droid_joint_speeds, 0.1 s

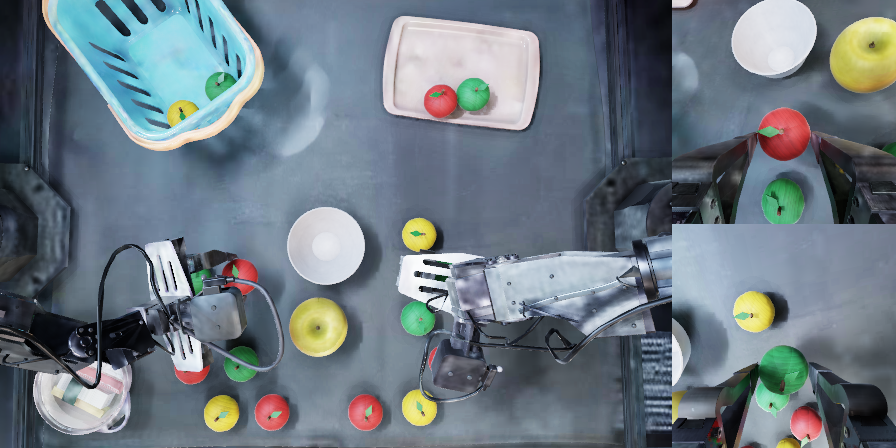R joints 12 -1 30 -1 59 -67, -62 -154 77, 0 2 -100, -20 -98 -2, 46. L joints -26 -4 45 51 37 -73, -61 121 73, 26 -53 -81, -96 -19 -19, 46. Camera -34 -9 719, 7 0 -100, -1 -100 0

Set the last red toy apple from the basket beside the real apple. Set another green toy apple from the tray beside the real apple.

[0.00, 0.00, 0.00, 0.00, 0.00, 0.00, 0.52, 0.00, -0.01, 0.00, -0.01, 0.00, 0.01, 0.52]
